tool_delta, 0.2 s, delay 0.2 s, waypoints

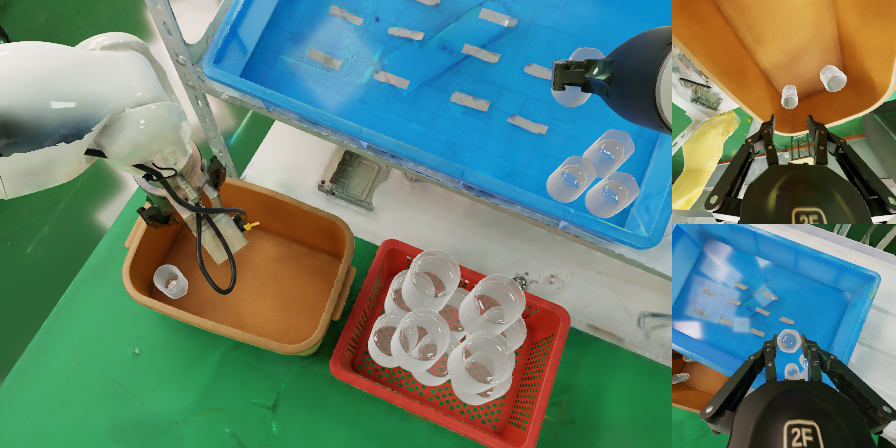R 251 468 360, 8 77 64, 100 -8 -3, 39. L -209 747 336, -14 96 23, -77 4 -64, 56. Camera 886, 0 92 38, 100 0 0

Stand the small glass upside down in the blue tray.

R504507517499500500461 L495500520499494505499
